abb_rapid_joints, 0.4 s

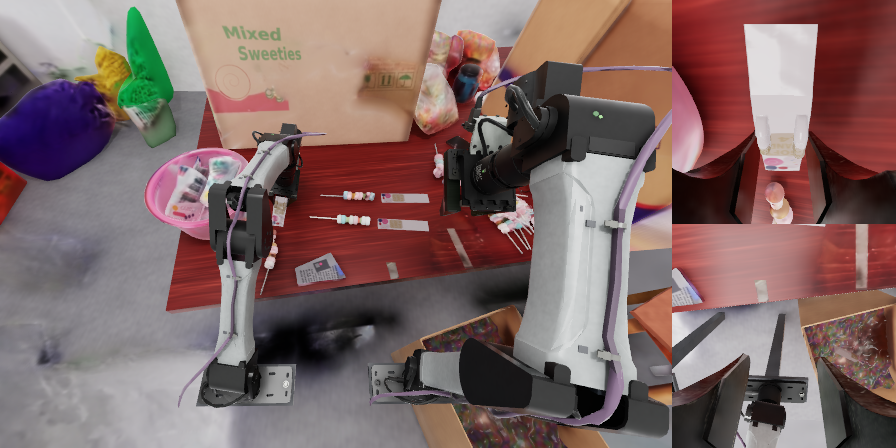R joints -12 86 110 -88 -6 -10, 275 -237 308, 45 1 -89, -1 -100 -2, 55. L joints -8 141 125 -61 -15 -3, 495 161 35, 24 22 -95, -3 -97 -23, 37. Camera 0 0 700, 52 -2 -85, -1 -100 1
T_ROB_R: MoveAbsJ [-11.8,86.1,109.9,-87.5,-6.0,-9.7], vmax, fine, tool0;
T_ROB_R: g_MoveTo 55.1;
T_ROB_L: MoveAbsJ [-7.9,141.5,124.9,-61.2,-14.6,-3.0], vmax, fine, tool0;
T_ROB_L: g_MoveTo 36.9;

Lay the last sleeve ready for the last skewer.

T_ROB_R: g_MoveTo 54.9;
T_ROB_L: MoveAbsJ [-7.0,142.6,125.0,-59.8,-16.0,-3.3], vmax, fine, tool0;
T_ROB_L: g_MoveTo 33.5;
